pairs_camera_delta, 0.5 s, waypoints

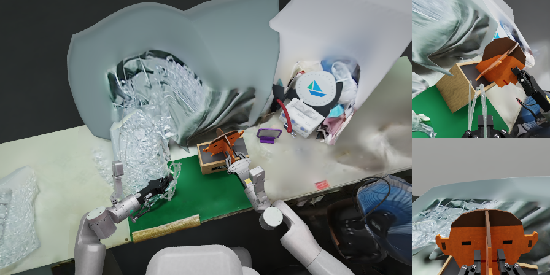R 90 57 1025, -45 -80 39, 89 -41 20, 22. L -127 141 1005, 74 -47 47, 57 8 -82, 3. Camera 1133, -1 -44 -90

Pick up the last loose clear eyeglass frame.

R: rotation rx=+0.0 ry=+0.0 rz=+0.0 grip=+1 | L: position x=+13 y=-9 z=-4 rotation rx=-2.2 ry=+3.6 rz=-3.0 grip=-3
